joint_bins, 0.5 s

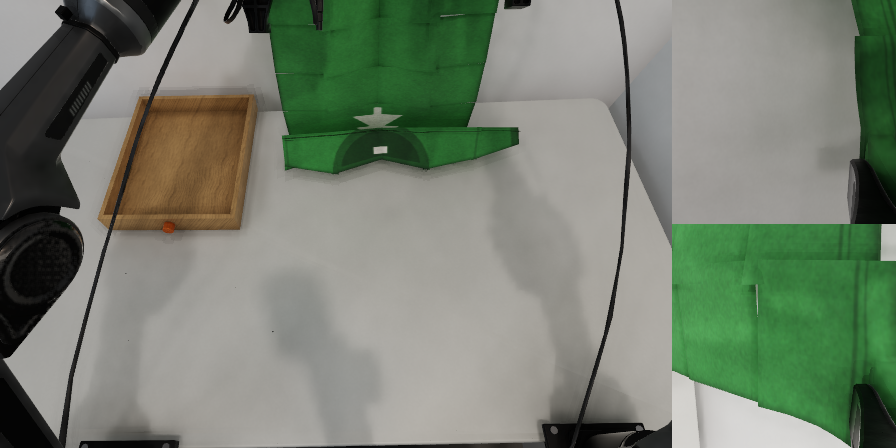R joints 16 114 -126 -5 60 -77, 530 -181 343, 72 9 -68, 69 -2 73, 12. L joints -26 116 -120 11 44 71, 543 72 331, 78 -20 -59, -59 6 -80, 12. Camera 17 6 621, 49 2 -87, -3 -100 -4

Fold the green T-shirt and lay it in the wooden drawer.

128 153 54 117 134 123 0 129 140 98 142 93 132 0
